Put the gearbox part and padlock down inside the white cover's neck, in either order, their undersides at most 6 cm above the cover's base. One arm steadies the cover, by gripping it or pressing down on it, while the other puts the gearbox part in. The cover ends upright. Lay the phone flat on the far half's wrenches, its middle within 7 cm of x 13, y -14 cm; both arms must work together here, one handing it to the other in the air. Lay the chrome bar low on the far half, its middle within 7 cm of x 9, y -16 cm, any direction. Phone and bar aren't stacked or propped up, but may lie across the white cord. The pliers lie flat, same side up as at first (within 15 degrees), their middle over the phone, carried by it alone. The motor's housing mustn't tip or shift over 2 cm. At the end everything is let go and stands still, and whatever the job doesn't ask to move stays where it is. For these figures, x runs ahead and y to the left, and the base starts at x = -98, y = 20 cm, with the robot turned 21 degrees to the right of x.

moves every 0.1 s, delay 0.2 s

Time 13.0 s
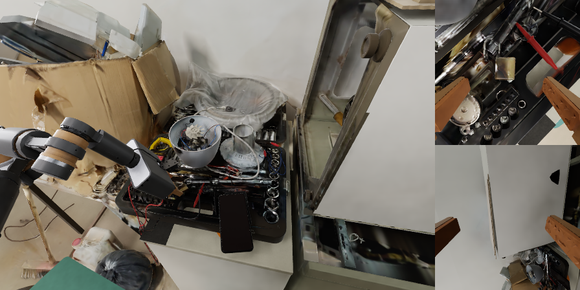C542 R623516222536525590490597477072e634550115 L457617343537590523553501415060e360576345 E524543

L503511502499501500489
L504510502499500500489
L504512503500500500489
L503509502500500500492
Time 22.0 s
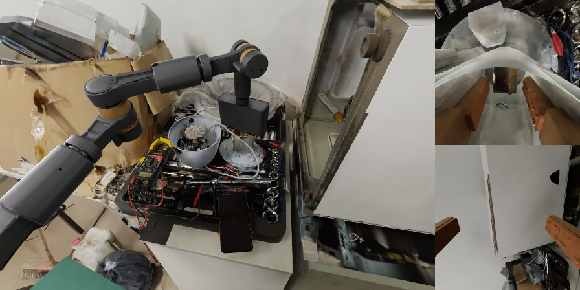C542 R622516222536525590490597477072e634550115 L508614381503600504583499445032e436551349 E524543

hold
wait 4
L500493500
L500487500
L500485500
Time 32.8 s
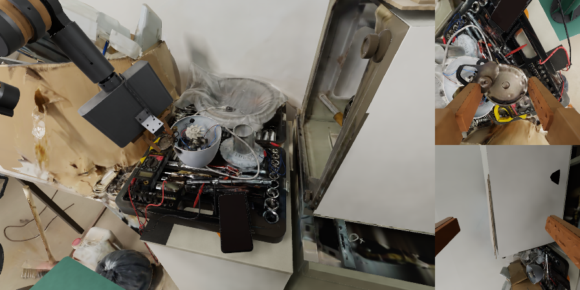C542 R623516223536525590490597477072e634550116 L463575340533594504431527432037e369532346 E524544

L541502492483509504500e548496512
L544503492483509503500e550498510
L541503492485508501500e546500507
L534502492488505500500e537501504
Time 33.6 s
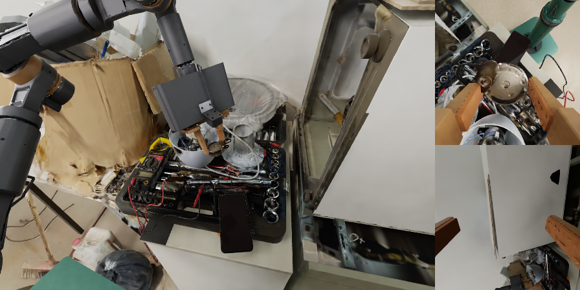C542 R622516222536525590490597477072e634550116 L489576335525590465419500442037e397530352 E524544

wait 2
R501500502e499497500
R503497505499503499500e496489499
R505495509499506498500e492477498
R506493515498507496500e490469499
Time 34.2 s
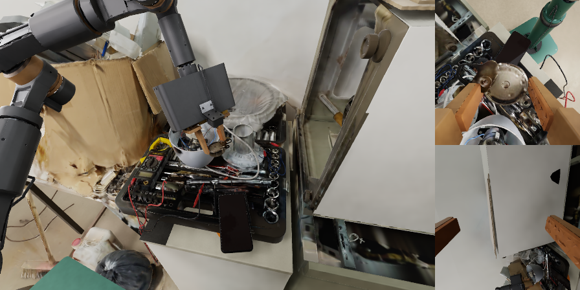C542 R623515223538525589490597477072e633547115 L489576335525590465419500442037e397530352 E524544

R505492521497507494500e488459502
R502493528496506493500e486450507
R497495535494504491500e486443514
R491498542493502489500e488438522
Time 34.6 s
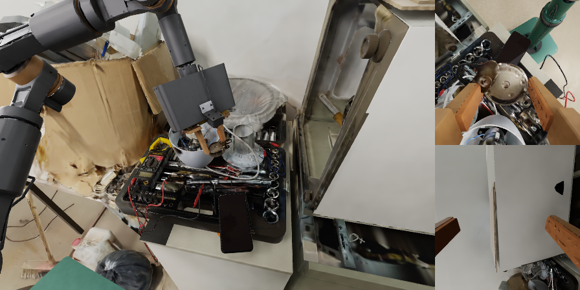C542 R625511232549523584496597476072e628530117 L489576335525590465419500442037e397530352 E524544

R482505548492498489500e489436531
R473514553491494489500e492438540
R465522556490490490500e494440549
R457531554488486491500e496447555
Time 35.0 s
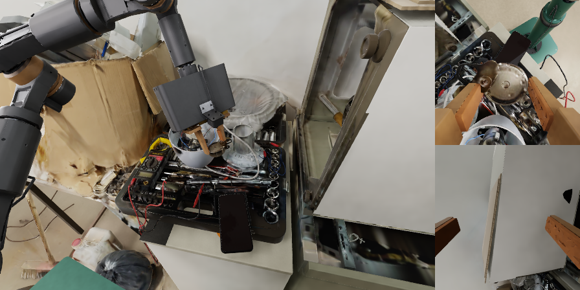C542 R617511252551522583513594467072e624505130 L489576335525590465419500442037e397530352 E524543

R452540548487484494500e499455560
R449545540488483497500e501463560
R449547531488483498500e501471559
R453545520489485500500e502479554
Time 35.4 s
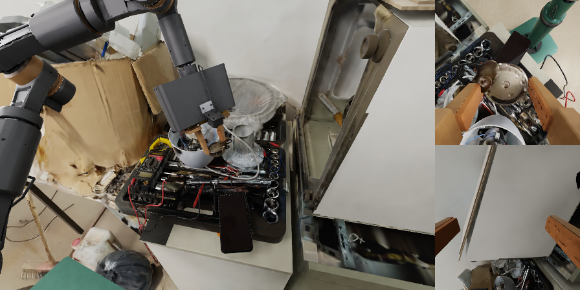C542 R596526273533532589531585458072e622485152 L489576335525590465419500442037e397530352 E524543

R460539512490487501500e502486545
R470529507492490501500e501492533
R482517503496494501500e501496520
R494507501e500499508
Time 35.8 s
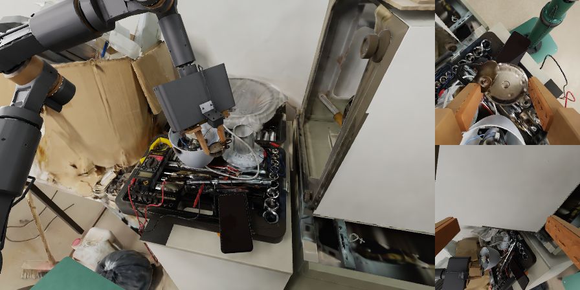C542 R578542279515545588540579453072e622478170 L489576335525590465419500442037e397530352 E524543

hold
hold
hold
hold
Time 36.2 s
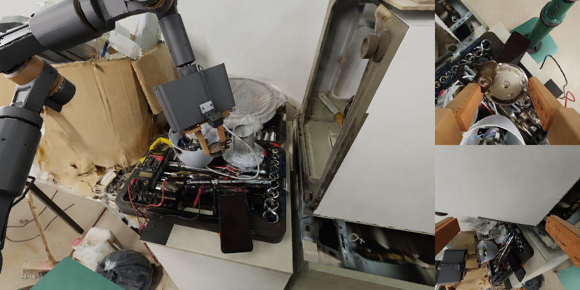C542 R576544280512546588541578454072e622476175 L489576335525590465419500442037e397530352 E524543

R499500503e499499504
R496499511e499497514
R492500521501498500500e499495528
R488501531502496500500e500495541
R483505539501495500500e499497554
R475510546501493501500e498501565
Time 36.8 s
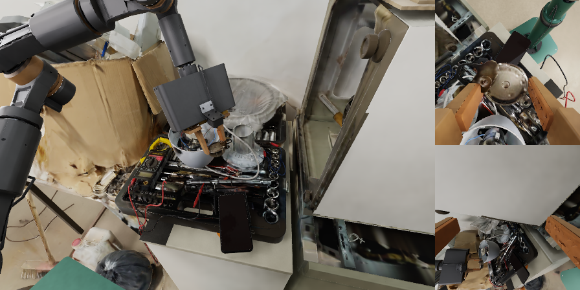C542 R573544288509544589542579456072e622476187 L489576335525590465419500442037e397530352 E524543

R467515549502492503500e497507573
R458520550502490504500e495515579
R450527547502488506500e494524582
R444531542502487509500e493533580
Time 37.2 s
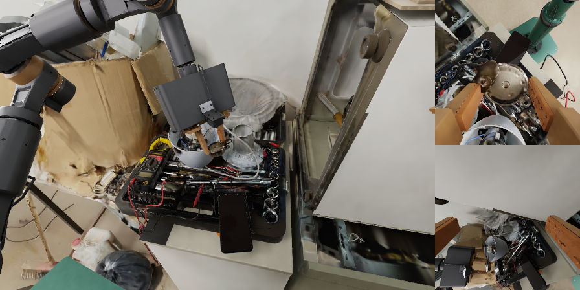C542 R558549309496541591545582465072e620479215 L489576335525590465419500442037e397530352 E524543

R438534535501487511500e491541577
R434536526501487512500e488549572
R433533516501486513500e486552563
R435529509500487514500e486553553
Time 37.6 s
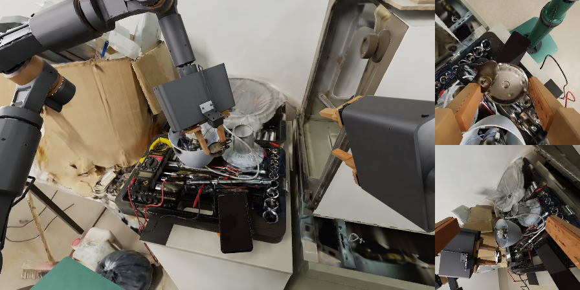C542 R531561324472534590537590477072e616495247 L489576335525590465419500442037e397530352 E524543

R441524503500489515500e484551544
R448519497500490514500e485546535
R458514496500492511500e487540526
R469509496499495508500e489530518
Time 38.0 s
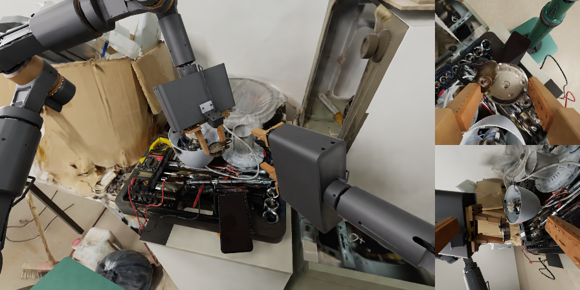C542 R505571326450525583520597483072e610514267 L489576335525590465419500442037e397530352 E524543

R483505497499497505500e493517509
R494502498e497506503
hold
hold
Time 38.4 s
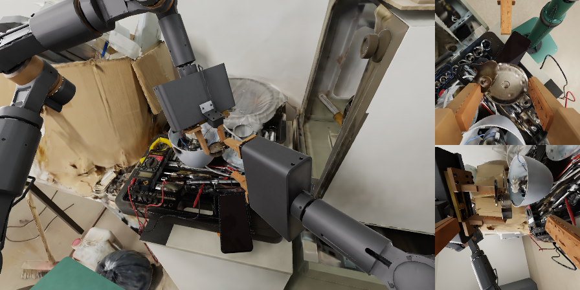C542 R497573325443521580512598483072e607524273 L489576335525590465419500442037e397530352 E524543

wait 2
R498501503500500500495
R496502506500500500495
R495502507500500500489
R497501504500500500489
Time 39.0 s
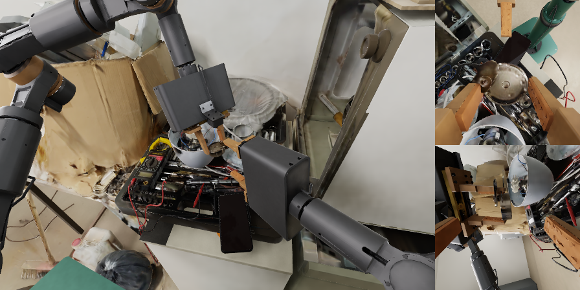C542 R496574326443521580513598484068e606524273 L489576335525590465419500442037e397530352 E524543

R498501503500500500489
R497501504500500500489
R497501505500500500490
R497501504500500500494
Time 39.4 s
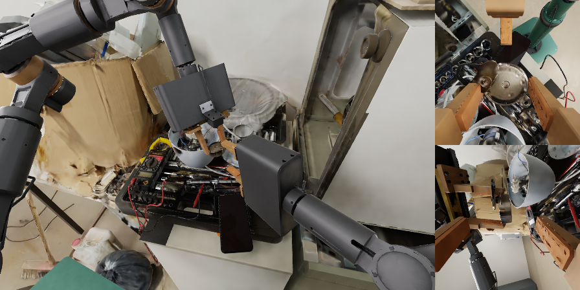C542 R494574328443521580513598484051e605525274 L489576335525590465419500442037e397530352 E524543

R498501503
R498501503
R498501503
R498501503
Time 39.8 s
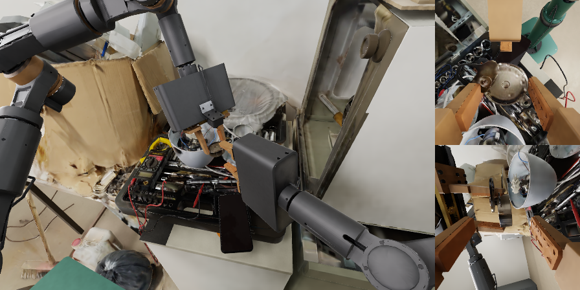C542 R493575329443521580513598484046e604526274 L489576335525590465419500442037e397530352 E524543

R498500503
R498500502
R498501502
R498501502
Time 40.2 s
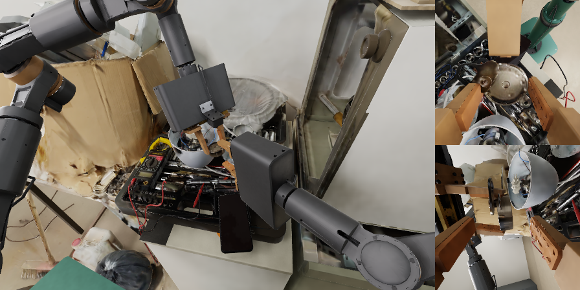C542 R493575330443521580513598484046e603526275 L489576335525590465419500442037e397530352 E524543

R499500502
R499500501
R499501501
R499501502
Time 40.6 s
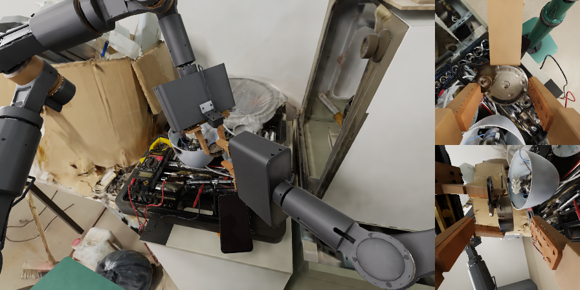C542 R492575331443521580513598484046e603526275 L489576335525590465419500442037e397530352 E524543

R499500502
R499500502
R498501502
R498501502
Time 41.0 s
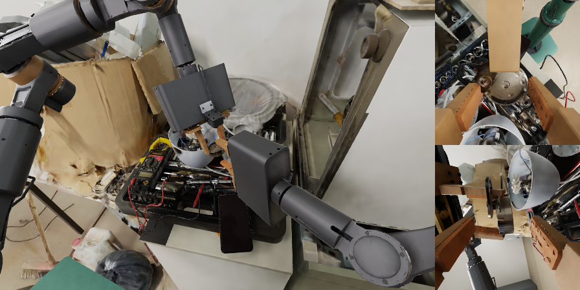C542 R492575332443521580513598484046e602527275 L489576335525590465419500442037e397530352 E524543

hold
R500500501
hold
hold
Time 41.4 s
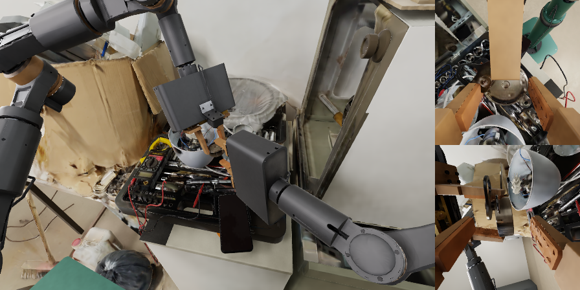C542 R491576332443521580513598484046e602527275 L489576335525590465419500442037e397530352 E524543

R499500500500500500495
R499500500500500500495
R500500500500500500489
R500500500500500500489
R500500500500500500489
R500500501500500500489
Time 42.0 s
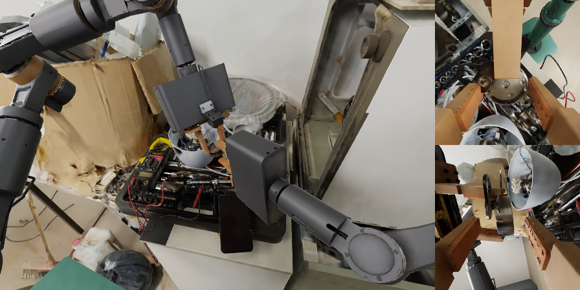C542 R491576332443521580513598484033e602527275 L489576335525590465419500442037e397530352 E524543

R500500500500500500489
R500500500500500500489
R500500500500500500489
R500500500500500500490
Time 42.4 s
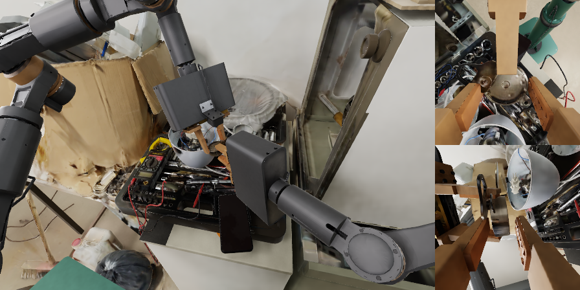C542 R491576332443521580513598483019e602527275 L489576336525590465419500442037e397530352 E524543

R500500500500500500495
R500500500500500500495
R500500500500500500495
R500500500500500500505
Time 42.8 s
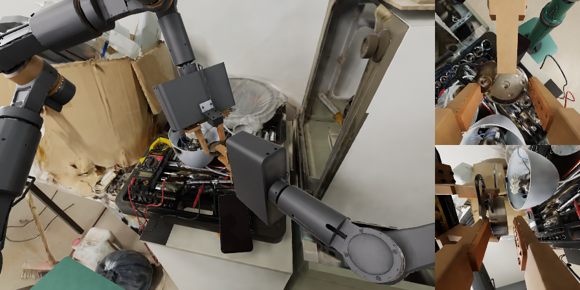C542 R491576332443521580513598483018e602527275 L489576336525590465419500442037e397530352 E524544

hold
hold
L500500500500500500522
L500500501500500500522
L500500501500500500513
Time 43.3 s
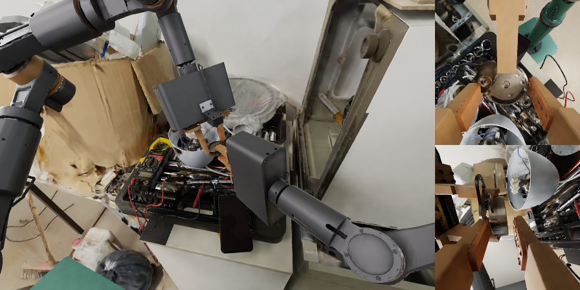C542 R491576332443521580513598483018e602527275 L489576336525590465419500442045e397530352 E524544

hold
hold
hold
hold
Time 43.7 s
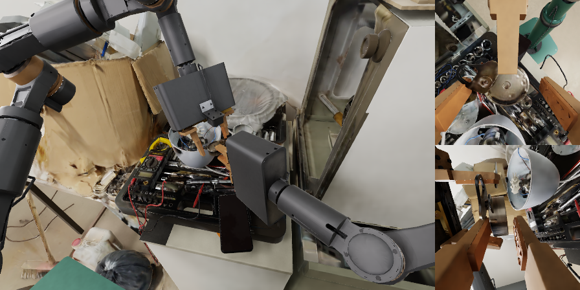C542 R491576332443521580513598483018e600524274 L489576336525590465419500442059e396532352 E524544

R500500500513496482500 L500500500494500496500
R500500500525491464500 L499500500489500492500
R500499500528489459500 L499500502487500492500
R500499501528490460500 L499500502487500492500
R500499501528490460500 L499501501487499491500
R500499500528489459500 L499501501487499491500
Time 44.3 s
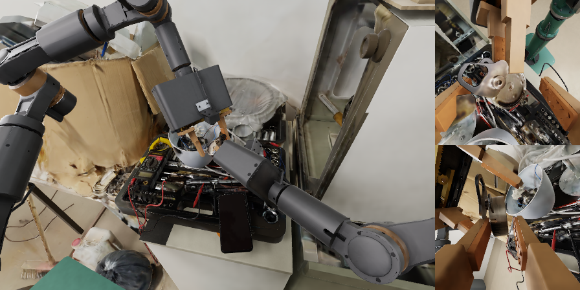C542 R491576332444521580563573526018e588509267 L489576335535579449418500443059e392540354 E524544

R500499500528489459500 L499501502487500492500
R499499500529490459500 L499500502487500492500
R499500500520495481500 L499500502488500491500
R499501499511499501500 L499501501487500492500
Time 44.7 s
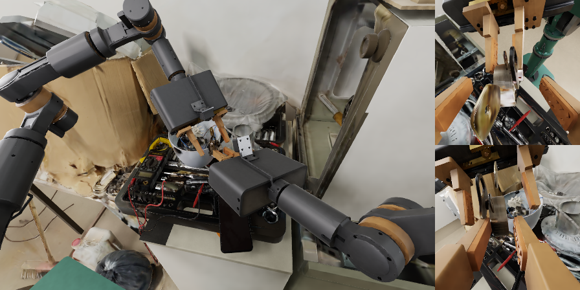C542 R491576333444521580582505557018e570498258 L489576335545562435418500443059e388550355 E524544

R500504499509500506500 L499502501492499496500
R500504499508499506500 L500502501e501514500
R500504499504500503500 Le503510501
R500503500
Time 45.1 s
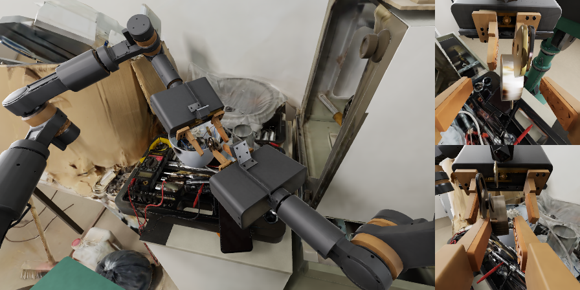C542 R491575333442504581581500558018e562500258 L488575337551550430419500442059e385558355 E524544

L500500500500500500495
L500500500500500500495
L500500500500500500489
L500500500500500500489
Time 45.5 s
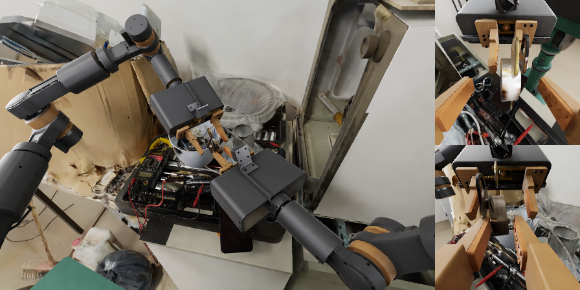C542 R491576333442503582582500558018e561503260 L489576336550550429419500442055e385559355 E524544

L500500500500500500489
L500500500500500500489
L500500500500500500489
L500500500500500500489
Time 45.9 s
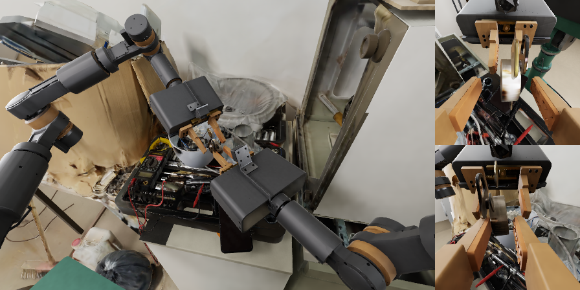C542 R491576333442503582582500558018e561503260 L489576336550550429419500442038e385559355 E524544

L500501500500500500489
L500500500500500500489
L500500500500500500489
L500501500500500500489
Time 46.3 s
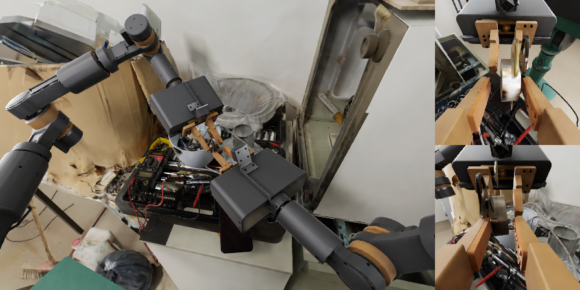C542 R491576333442503582582500558018e561503260 L489576336550550429419500442023e385559355 E524544

L500500500500500500490
L500500500500500500495
L500501500500500500495
L500500500500500500495
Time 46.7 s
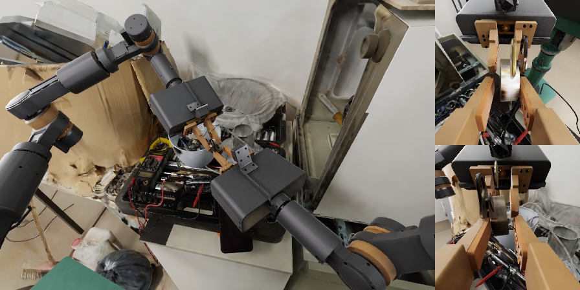C542 R491576333442503582582500558018e561503260 L488576336550550429419500442020e385559355 E524544

L500500500500500500505
hold
hold
R500500500500500500540
R500500500500500500540
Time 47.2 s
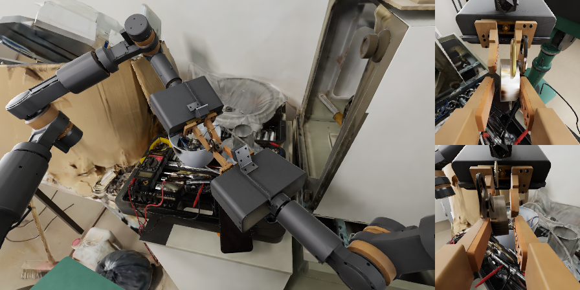C542 R491576333442503582582500558018e561503260 L488576336550550429419500442020e385559355 E524544

R500500500500500500540
R500500500500500500534
R500500500500500500522
R500500500500500500511
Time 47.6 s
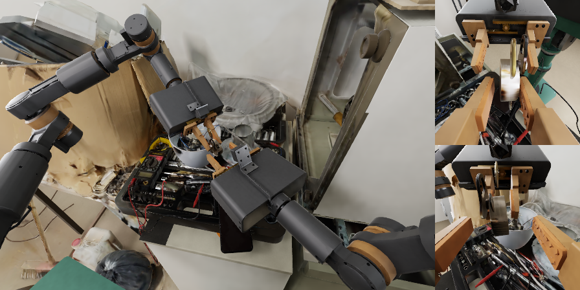C542 R491576333442503582582500558061e561503260 L488576336550550429419500442020e385559355 E524544

hold
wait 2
L498498503
L497496504
L498495504
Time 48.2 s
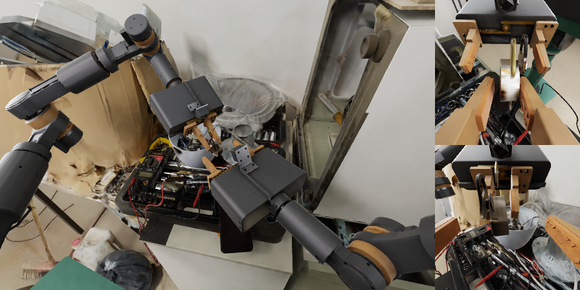C542 R491576333442503582582500558072e561503260 L488576336550550429418500442020e385559355 E524544

L498496504
L498496504e503506501
L498497503e504507501
L499498502
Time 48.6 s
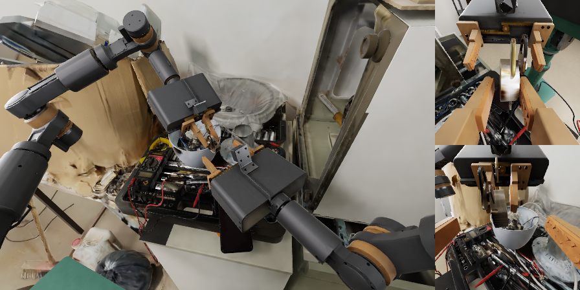C542 R491576333442503582582500558072e561503260 L487573338550550430419500442020e386559355 E524544

L499499502
L499497502
L498497503
L498498502
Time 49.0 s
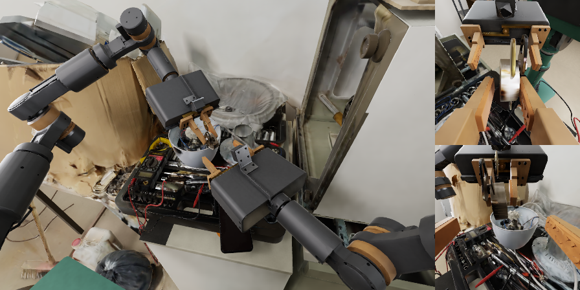C542 R491576333442503582582500558072e561503260 L486573339550550429419500442020e386560355 E524544

L499499502
L499499502e504506501
L499498501e504506501
L500498500
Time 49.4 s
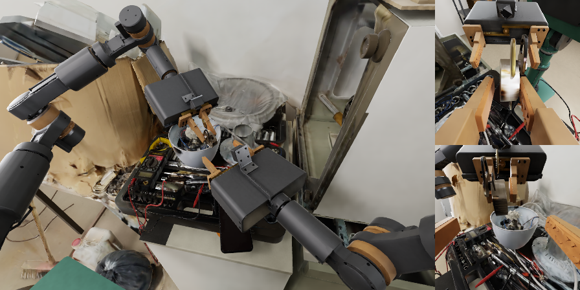C542 R491576333442503582582500558072e561503260 L486571340550550430419500442020e386560355 E524544

L500499502
L499499502
L499499501
L499498501
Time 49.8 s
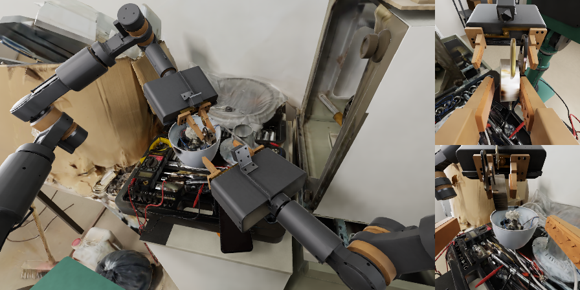C542 R491576333442503582582500558072e561503260 L485571340550550429419500442020e387561355 E524544

L499498502
L499499502
L499499502
hold
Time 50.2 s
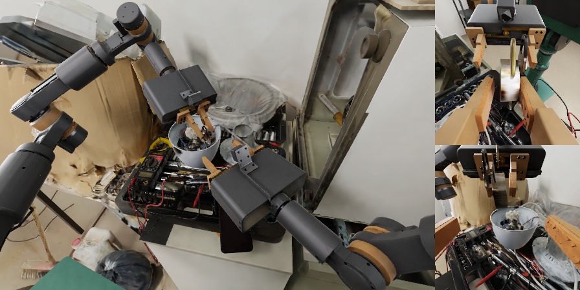C542 R491576333442503582582500558072e561503260 L485571341550550430419500442020e387561355 E524544

hold
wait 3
L501500501500499502500e502498500
L503500506500496506500e506494501
L506501512500492512500e510489501
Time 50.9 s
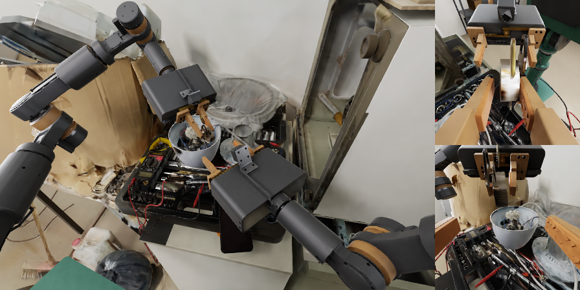C542 R491576333442503582582500558072e561503260 L485570342550551430419499441020e388560356 E524544

L508501517499488517500e515484502
L509500521499485520500e517480501
L510498524500482522500e520477500
L510495525501480522500e520475499
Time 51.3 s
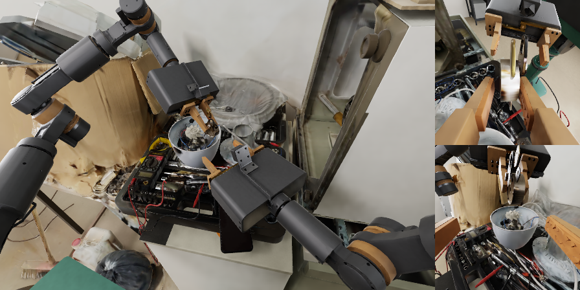C542 R491576333442503582582500558072e561503260 L487571349548561437433479429020e392554356 E524544

L508493526501478521500e520475498
L506491525501478519500e518476497
L505491522501479517500e517477496
L503491519501481514500e514480496
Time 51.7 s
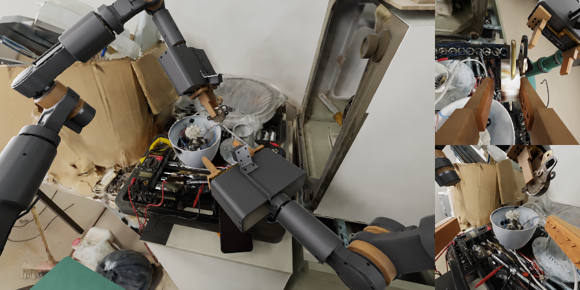C542 R491576333442503582582500558072e561503260 L490568360544576453469463412020e400544355 E524544

L502492514501486510500e510485496
L501495508501492506500e506491498
L501498503501497502500e502497499
hold
